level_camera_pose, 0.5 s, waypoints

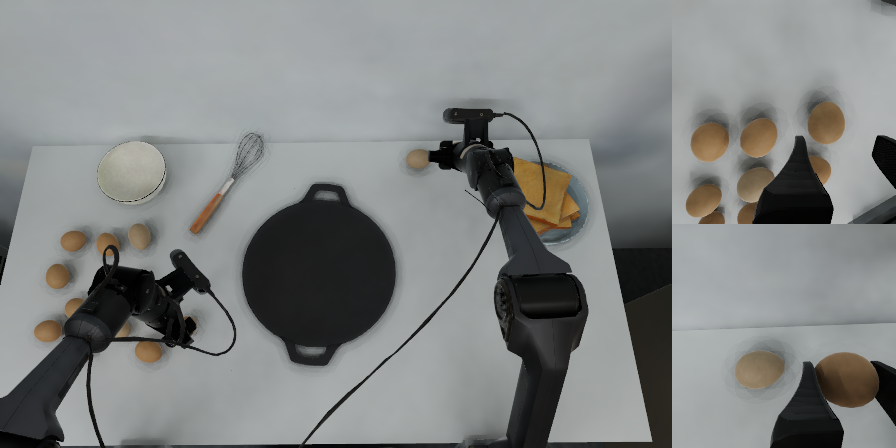R 233 918 512, 0 81 58, 100 1 -1, 47. L -293 907 177, 0 100 -1, 67 -1 -74, 59. Camera 985, -1 93 36, 100 1 0
R558729378500581558600501499047 L427727294500600499567499426059

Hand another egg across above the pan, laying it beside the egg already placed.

R558730379500581559600500500042 L426728294499600498567499426059
